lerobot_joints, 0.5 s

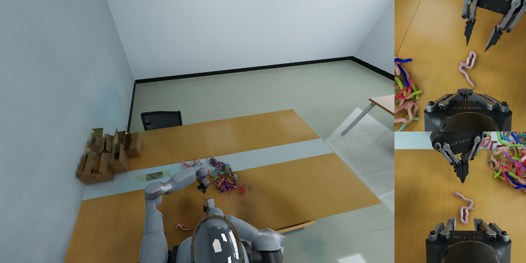R joints -54 62 -31 120 86 -34 82, 352 -36 55, 49 7 -87, 14 -99 0, 37. L joints 2 -73 57 -70 10 -8 81, 447 -18 54, -20 -11 -97, -46 89 0, 2. Camera -44 44 1339, 68 -2 -74, -5 -100 -2
{"right_j1.pos": -53.9, "right_j2.pos": 61.9, "right_j3.pos": -31.4, "right_j4.pos": 120.1, "right_j5.pos": 85.9, "right_j6.pos": -34.3, "right_j7.pos": 82.5, "right_grip.pos": 37, "left_j1.pos": 2.0, "left_j2.pos": -73.1, "left_j3.pos": 56.7, "left_j4.pos": -69.7, "left_j5.pos": 9.5, "left_j6.pos": -7.9, "left_j7.pos": 80.9, "left_grip.pos": 2}

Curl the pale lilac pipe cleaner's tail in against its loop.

{"right_j1.pos": -51.6, "right_j2.pos": 61.6, "right_j3.pos": -34.2, "right_j4.pos": 117.0, "right_j5.pos": 85.4, "right_j6.pos": -31.6, "right_j7.pos": 79.9, "right_grip.pos": 37, "left_j1.pos": 1.7, "left_j2.pos": -72.9, "left_j3.pos": 59.8, "left_j4.pos": -69.4, "left_j5.pos": 8.4, "left_j6.pos": -7.9, "left_j7.pos": 78.2, "left_grip.pos": 1}
